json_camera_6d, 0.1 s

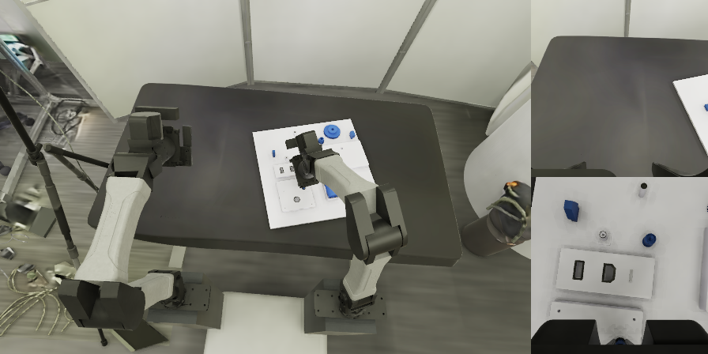R 128 27 1004, -10 9 99, 96 -25 12, 9. L -245 -61 828, 3 -35 94, 100 5 -2, 73. Camera 934, 0 -47 -88
{"right": {"position": [0.128, 0.027, 1.004], "rotation": [-0.257, -0.965, 0.061, 0.961, -0.248, 0.123], "gripper": 0.009}, "left": {"position": [-0.245, -0.061, 0.828], "rotation": [0.041, -0.936, -0.350, 0.999, 0.050, -0.017], "gripper": 0.073}}

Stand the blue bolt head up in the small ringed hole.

{"right": {"position": [0.131, 0.032, 1.001], "rotation": [-0.257, -0.965, 0.059, 0.961, -0.248, 0.122], "gripper": 0.000}, "left": {"position": [-0.245, -0.061, 0.828], "rotation": [0.041, -0.937, -0.348, 0.999, 0.050, -0.017], "gripper": 0.073}}
